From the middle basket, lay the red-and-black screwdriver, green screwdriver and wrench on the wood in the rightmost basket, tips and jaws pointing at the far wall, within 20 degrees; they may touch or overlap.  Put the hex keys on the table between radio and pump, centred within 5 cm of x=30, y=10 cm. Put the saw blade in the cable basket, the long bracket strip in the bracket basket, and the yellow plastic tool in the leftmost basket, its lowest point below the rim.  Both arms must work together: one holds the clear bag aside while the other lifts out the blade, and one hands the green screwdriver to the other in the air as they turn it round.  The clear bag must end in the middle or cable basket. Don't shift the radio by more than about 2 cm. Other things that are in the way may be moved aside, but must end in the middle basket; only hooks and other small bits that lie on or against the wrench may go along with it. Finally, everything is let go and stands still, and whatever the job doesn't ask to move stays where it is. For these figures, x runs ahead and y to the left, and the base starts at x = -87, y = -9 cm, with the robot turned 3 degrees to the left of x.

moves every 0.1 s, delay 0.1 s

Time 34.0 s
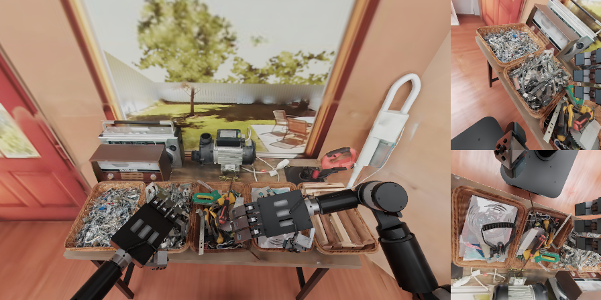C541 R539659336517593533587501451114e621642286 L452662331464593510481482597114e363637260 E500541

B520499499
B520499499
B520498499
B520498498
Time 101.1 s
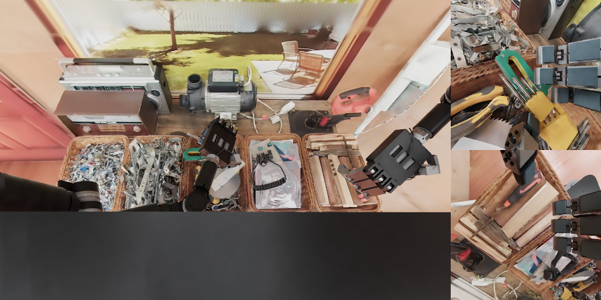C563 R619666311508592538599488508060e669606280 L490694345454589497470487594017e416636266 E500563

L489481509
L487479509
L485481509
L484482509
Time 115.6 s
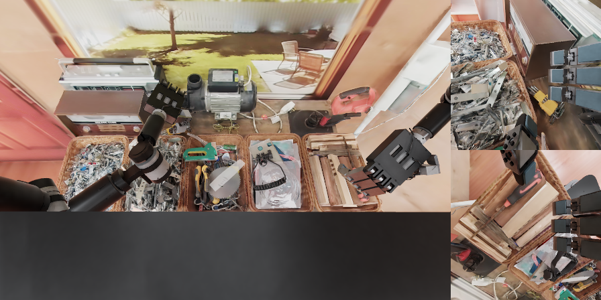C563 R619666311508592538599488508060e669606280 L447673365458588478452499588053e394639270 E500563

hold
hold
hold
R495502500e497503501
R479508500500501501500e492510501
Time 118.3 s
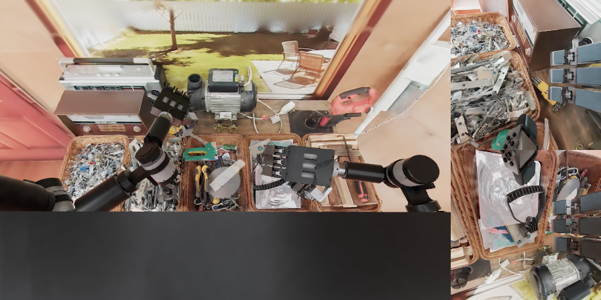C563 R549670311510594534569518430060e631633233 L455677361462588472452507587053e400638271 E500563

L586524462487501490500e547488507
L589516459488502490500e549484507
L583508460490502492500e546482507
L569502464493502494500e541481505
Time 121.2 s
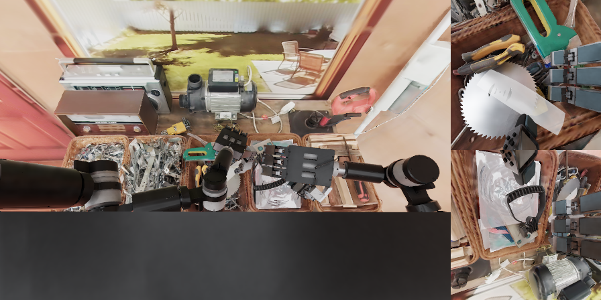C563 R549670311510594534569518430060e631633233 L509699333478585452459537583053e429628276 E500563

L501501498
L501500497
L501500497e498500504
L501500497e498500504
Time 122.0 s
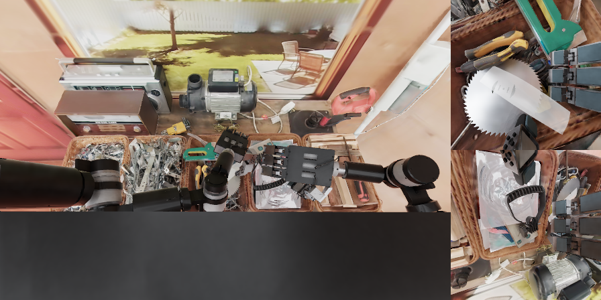C563 R549670311510594534569518430060e631633233 L510700330479584451459538583053e429627276 E500563

L501500498
L501500498
L501500497
L501500497
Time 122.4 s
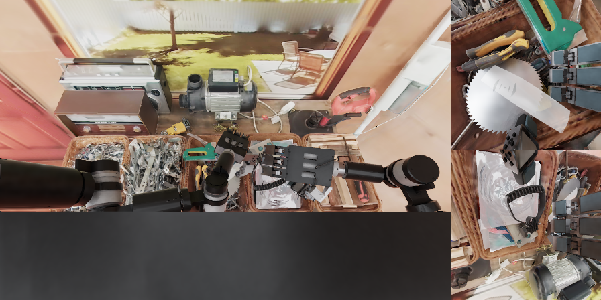C563 R549670311510594534569518430060e631633233 L510700330479584451459538583053e429627276 E500563

L500500498
hold
hold
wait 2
L502501503500500499488
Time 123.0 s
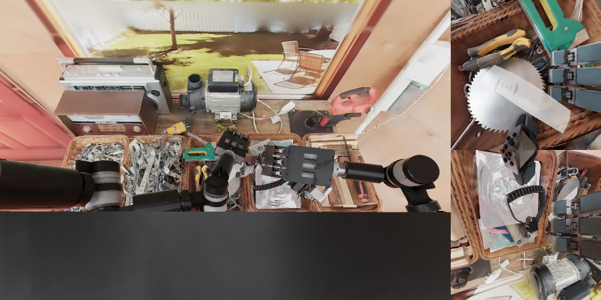C563 R549670311510594534569518430060e631633233 L510700329479584451459538583053e430627276 E500563

L503502507500500500488
L502503510500500500487
L502503511500500500484
L501503511500500500490
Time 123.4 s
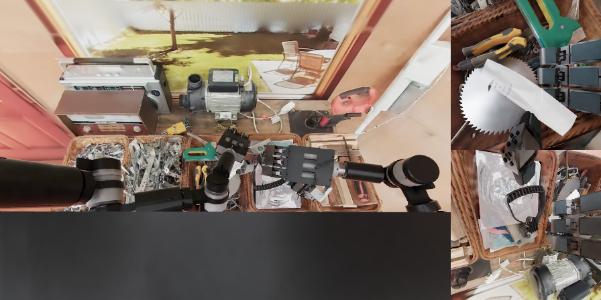C563 R549670311510594534569518430060e631633233 L511701331479584451459538583025e431626277 E500563

L502502510500500500486
L501504509500500500496
L501506509500500500494
L500503505
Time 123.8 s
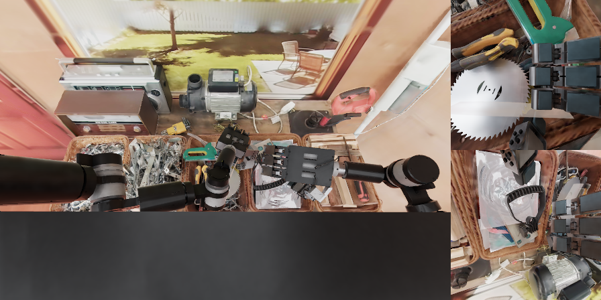C563 R549670311510594534569518430060e631633233 L511703336479584451459538583003e432625279 E500563

L500499501500500500496
L500499500
L500499500
L499491501
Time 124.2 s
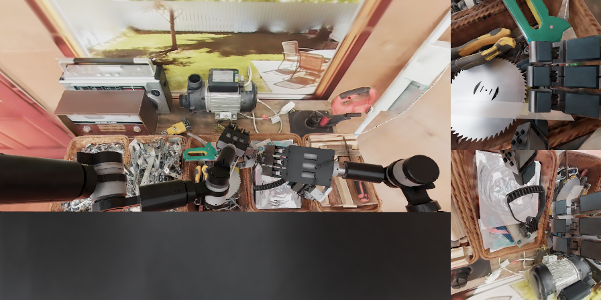C563 R549670311510594534569518430060e631633233 L512703336479584451460538583000e433624280 E500563

L497484500
L495477500
L493471500e486506506
L495483500e490503506
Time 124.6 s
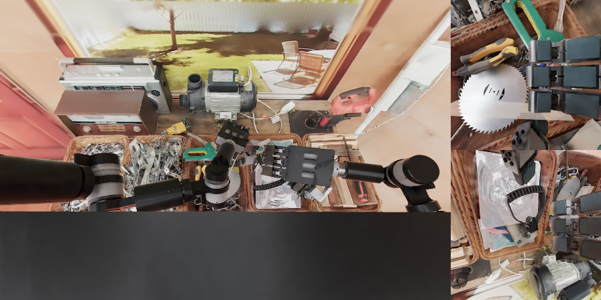C563 R549670311510594534569518430060e631633233 L510694336479584451460538583000e430626280 E500563

L498497499
L500500500
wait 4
L499499501e498501500
L496495503501500500500e494503501
L492489505502500499500e490505501
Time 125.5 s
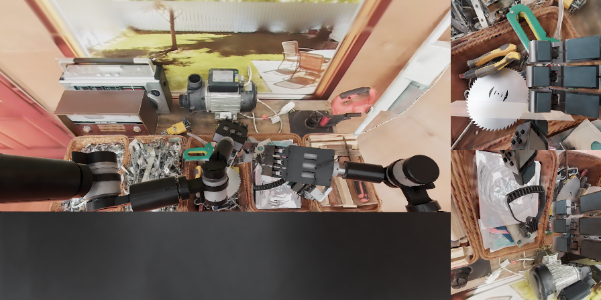C563 R549670311510594534569518430060e631633233 L509691337479585451459538583000e427627281 E500563

L487484508503500500500e485507502
L483480509503501500500e483507502
L478477509503501500500e479509502
L474474509504500500500e477509502
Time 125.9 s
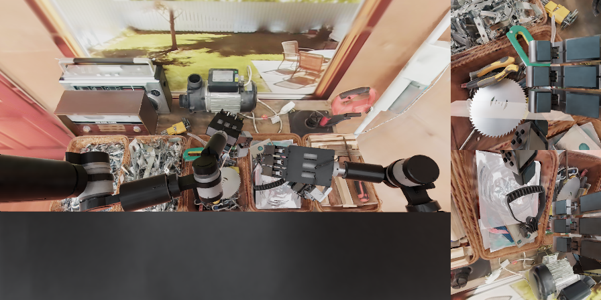C563 R549670311510594534569518430060e631633233 L503683340478587455461534585000e421629282 E500563

L471471509504500500500e475508502
L468469507504501500500e473508502
L465469505505501500500e471507502
L464468503505502500500e471506502
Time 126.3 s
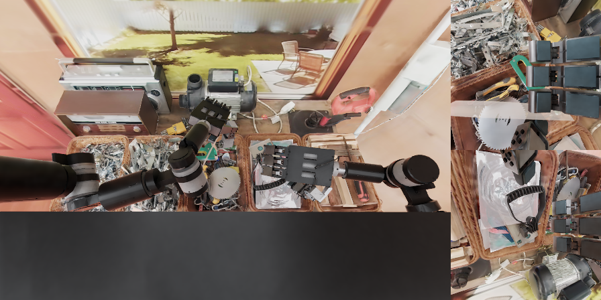C563 R549670312510594534569518430060e631633233 L490670344478590461462528588000e411632283 E500563

L465468501505502501500e473505501
L465470498504502501500e475504501
L468473497504502501500e476503500
L472476497504502501500e479502500
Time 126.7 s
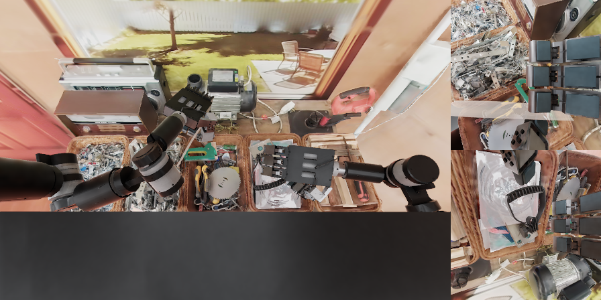C563 R549670312510594534569518430060e631633233 L475657344475592469464521591000e400634284 E500563

L476480497503502500500e483501500
L482486497502501500500e487501500
L490492498e493500500
L496497499e497500500
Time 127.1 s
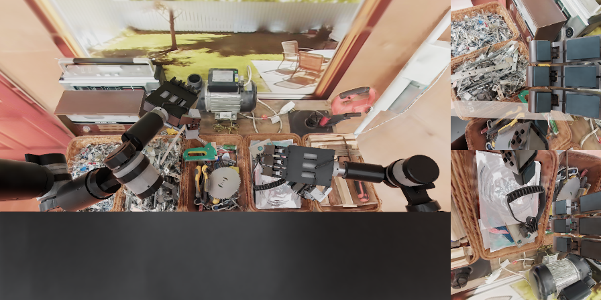C563 R549670312510594534569518430060e631633233 L466649342474593473466518592000e394635284 E500563

hold
hold
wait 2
R494502501501501501500e496501498
R478509505501504504500e486504497
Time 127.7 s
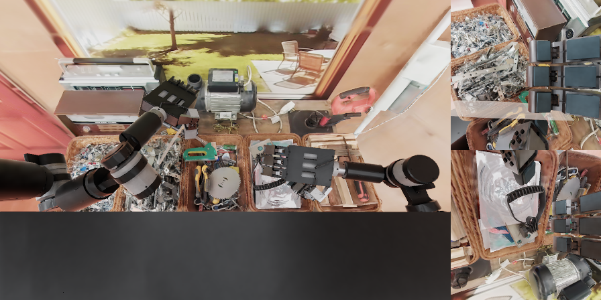C563 R548670312510594534569518430060e629634233 L465649342474593473466517592000e393635284 E500563

R460517507500507506500e475507497
R445523506500508507500e465509497
R437527502501508506500e460508497
R434529495500508504500e460506497
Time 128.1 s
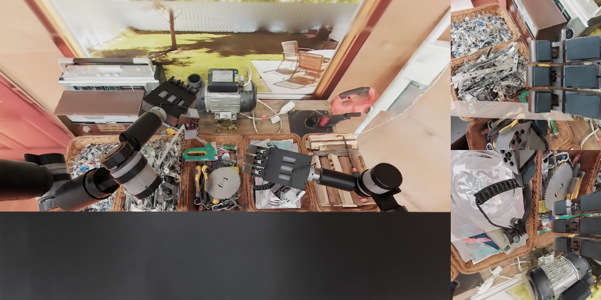C563 R531679314506594535560525424060e619636231 L465649342474593473466517592000e393635284 E500563

R437525489500506501500e463504498
R451519488501503499500e470502499
R468511491e480501500
R487503496e492500500
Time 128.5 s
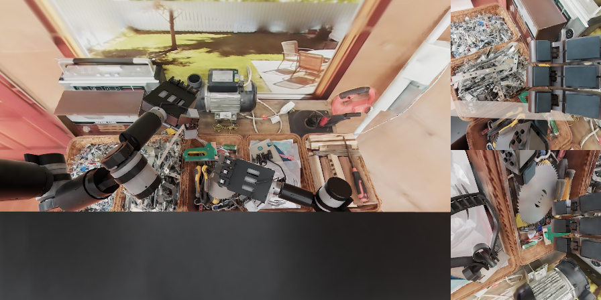C563 R507689310507593535555526420060e606638230 L465649342474593473466517592000e393635284 E500563

R497500500
hold
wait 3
R500506500500500500515
R500512500500500500515
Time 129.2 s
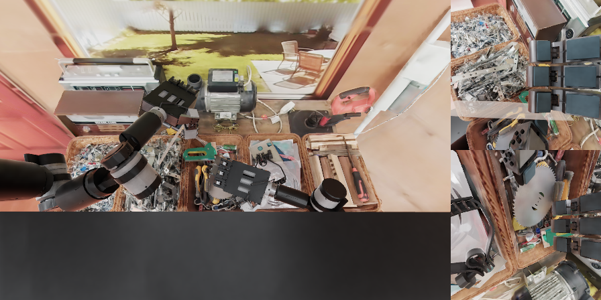C563 R506690310507593535554526420066e604638231 L465649342474593473466517592000e393635284 E500563

R499512500
R498510500
R499509500
R499508500
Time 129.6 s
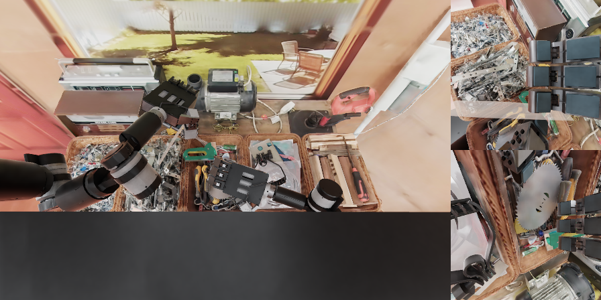C563 R506695310507593536554526420075e602638232 L465649342474593473466517592000e393635284 E500563

R499508500500499500500
R499505500
R500503502
R499504504
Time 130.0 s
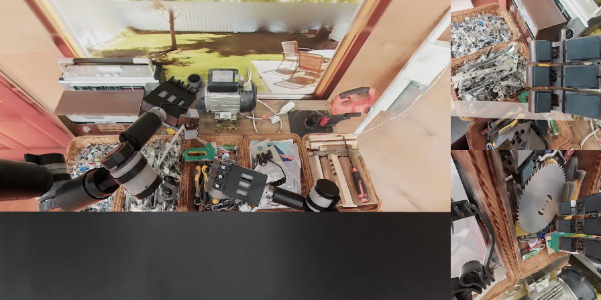C563 R505697310507593535555526421075e601639234 L465649342474593473466517592000e393635284 E500563

R498504504
R499503504
R499504503
R499504503
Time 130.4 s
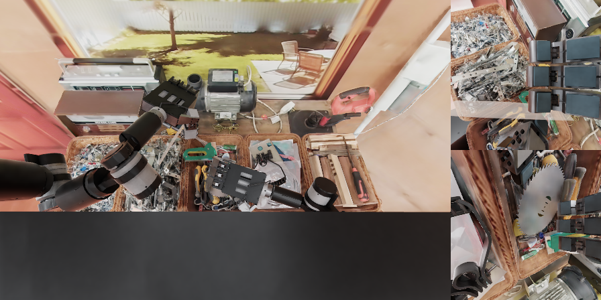C563 R504698311506593535555526421074e600639235 L465649342474593473466517592000e393635284 E500563

R500503503
R500502503
R500503503
R500503503
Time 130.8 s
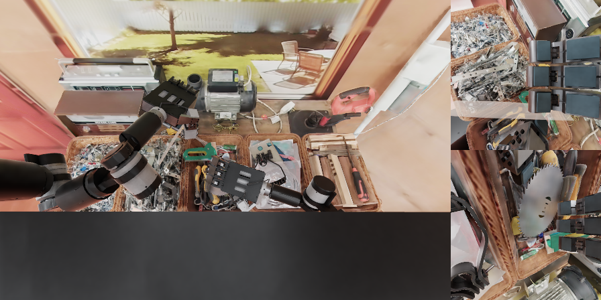C563 R503698313505593535555527421074e600639237 L465649342474593473466517592000e393635284 E500563

R500502502
R500503502
R500503503
R501503503
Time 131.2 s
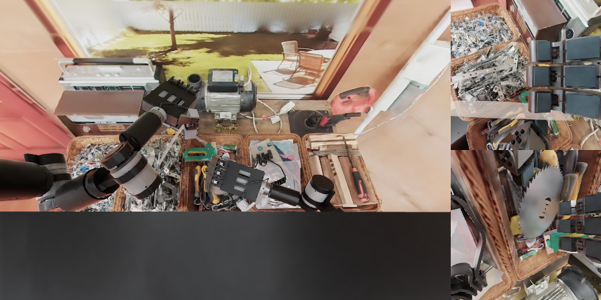C563 R503699313505594535555527421074e599639238 L465649342474593473466517592000e393635284 E500563

R501503502
R501503502
R501504503
R501504503
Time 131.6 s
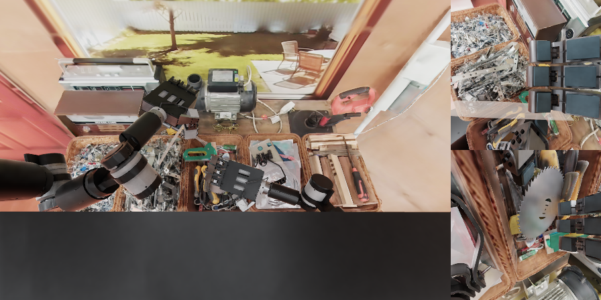C563 R502699314505594535555527421074e598640239 L465649342474593473466517592000e393635284 E500563

R501504502
R501504502
R502503502
R500500500500500500500
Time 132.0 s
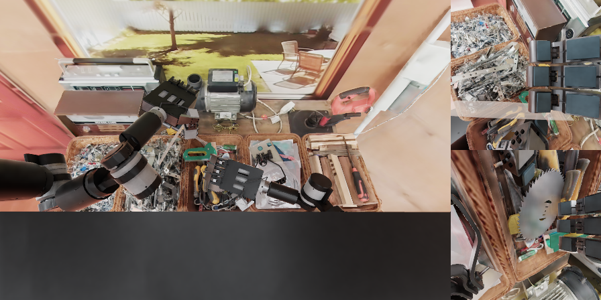C563 R502699315505593535555527421075e598640239 L465649342474593473466517592000e393635284 E500563

R500500500
R499498501
hold
hold
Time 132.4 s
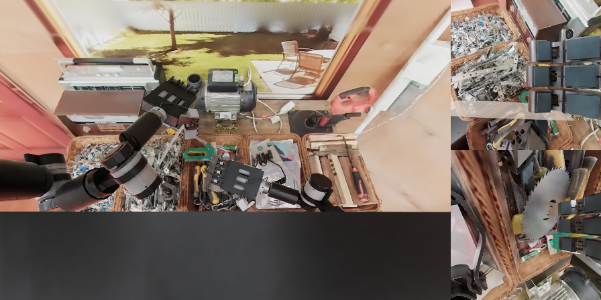C563 R503701315506594535555526420075e598640239 L465649342474593473466517592000e393635284 E500563

hold
R500500501501500500500
R499500502
R499500502
R499500503
R499500503
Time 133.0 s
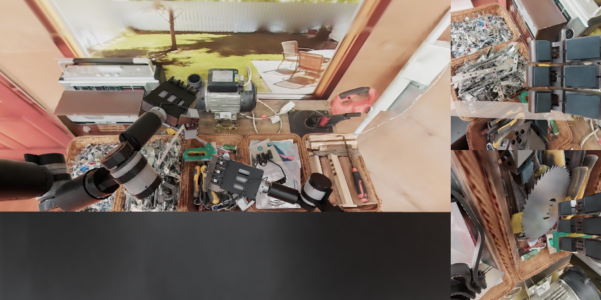C563 R503701316506593536555527421075e598640240 L465649342474593473466517592000e393635284 E500563

R499500502
R499500502
R499500502
R499500502
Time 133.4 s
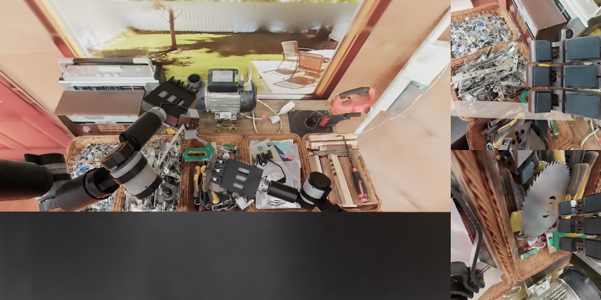C563 R502701317506593536555527421075e598640241 L465649342474593473466517592000e393635284 E500563

R499500502
R499500502501500500500
R499500503
R499500502
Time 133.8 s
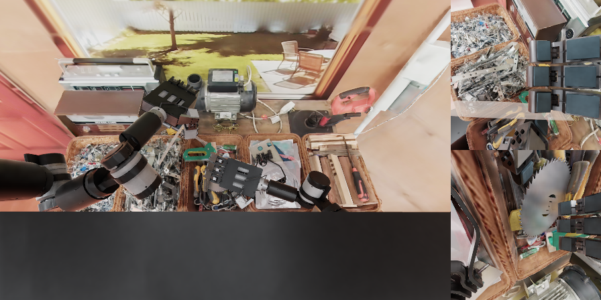C563 R502701317506593536555527421075e597640242 L465649342474593473466517592000e393635284 E500563

R499500502
R500500502
R499500502
R499500502
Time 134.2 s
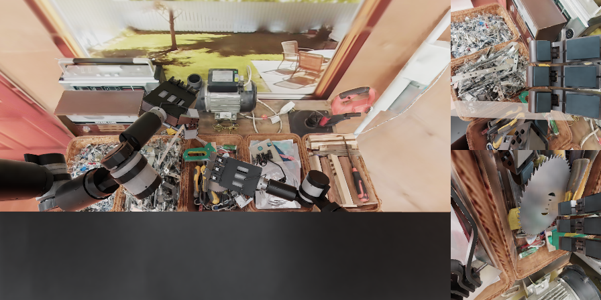C563 R502701318506593536555527421075e597640242 L465649342474593473466517592000e393635284 E500563

R499500502
R499500502
R499500503
R499500503
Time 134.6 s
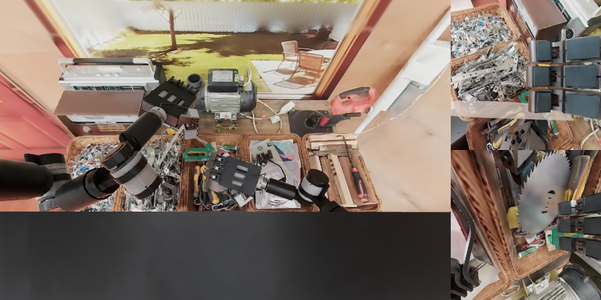C563 R501701319506593537555527421075e597640243 L465649342474593473466517592000e393635284 E500563

R499500502501500500500
R499500502
R499500502
R499500502
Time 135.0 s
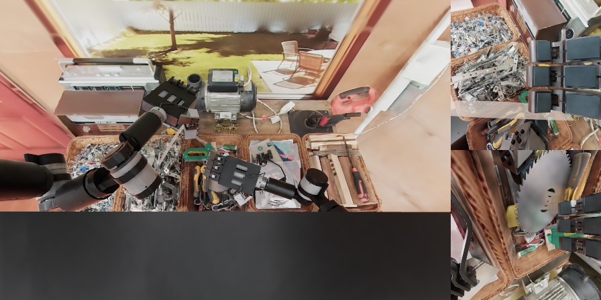C563 R501701320506593537555528421075e596640244 L465649342474593473466517592000e393635284 E500563

R499500502
R499500503
hold
hold
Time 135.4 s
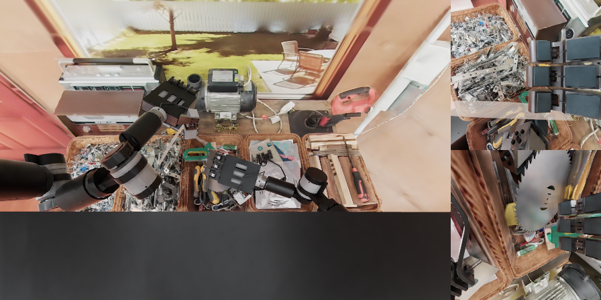C563 R501701321506593537555528421075e596640245 L465649342474593473466517592000e393635284 E500563

hold
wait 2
R500499500503500500482
R501498499506501499482
R501497498505501501487
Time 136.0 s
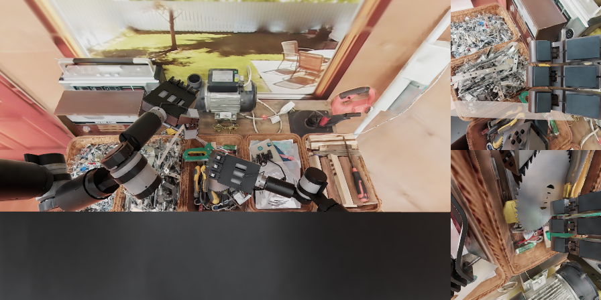C563 R501701322507591541555531422056e596640245 L465649342474593473466517592000e393635284 E500563

R501497497504500502483
R502497498503500502487
R502499497501500502483
R503500498501500501485
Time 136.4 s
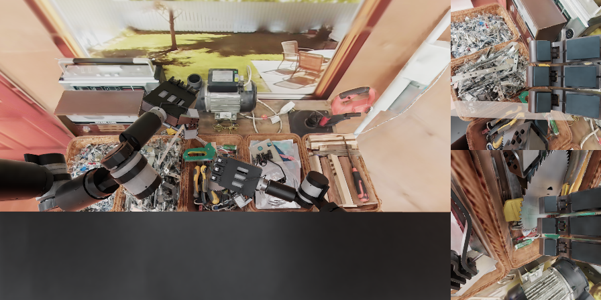C563 R501699321505589546554536424024e596640243 L465649342474593473466517592000e393635284 E500563

R503500498502500501482
R502500498
R500499499500500501496
hold
